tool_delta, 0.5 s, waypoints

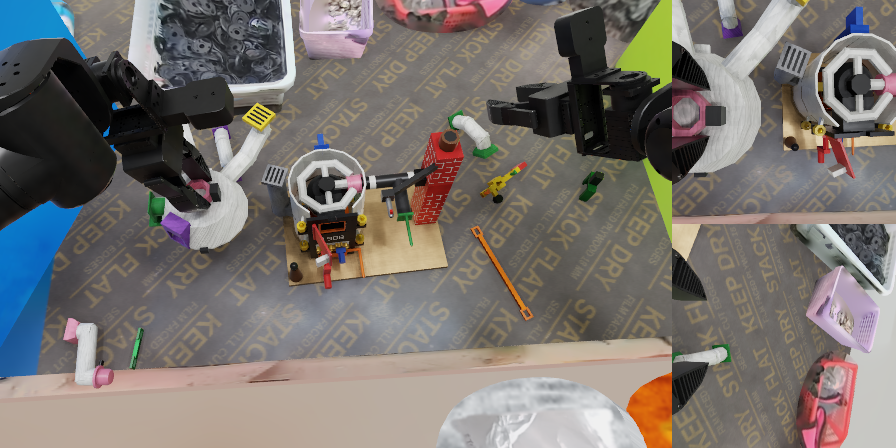R 270 638 510, -34 69 64, 89 1 45, 51. L -194 643 352, 25 97 0, 8 -2 -100, 38. Camera 873, 0 91 42, 100 0 0

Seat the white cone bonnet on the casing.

R413548598508508491499 L644473473503501496462
